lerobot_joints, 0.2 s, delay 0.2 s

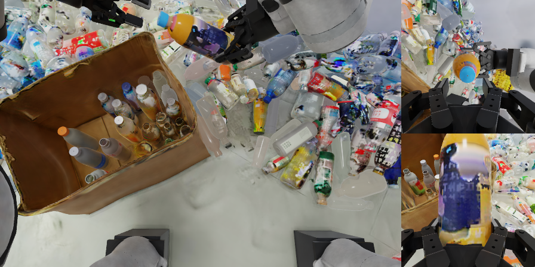R joints -4 16 30 -116 55 139 -148, 554 66 440, 3 72 -69, 100 -5 -1, 62. L joints -9 11 27 -108 -59 87 -10, 560 245 545, -3 -86 -50, -1 -50 87, 52. Camera 172 104 938, 29 2 -96, 1 -100 -1
{"right_j1.pos": -4.1, "right_j2.pos": 16.4, "right_j3.pos": 30.4, "right_j4.pos": -115.7, "right_j5.pos": 55.0, "right_j6.pos": 139.1, "right_j7.pos": -148.1, "right_grip.pos": 73, "left_j1.pos": -9.2, "left_j2.pos": 10.9, "left_j3.pos": 26.6, "left_j4.pos": -108.4, "left_j5.pos": -59.2, "left_j6.pos": 87.4, "left_j7.pos": -10.4, "left_grip.pos": 62}

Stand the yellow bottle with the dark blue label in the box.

{"right_j1.pos": -4.5, "right_j2.pos": 16.4, "right_j3.pos": 31.0, "right_j4.pos": -115.4, "right_j5.pos": 57.2, "right_j6.pos": 138.3, "right_j7.pos": -150.6, "right_grip.pos": 26, "left_j1.pos": -9.1, "left_j2.pos": 10.9, "left_j3.pos": 26.4, "left_j4.pos": -108.4, "left_j5.pos": -59.2, "left_j6.pos": 87.4, "left_j7.pos": -10.4, "left_grip.pos": 61}
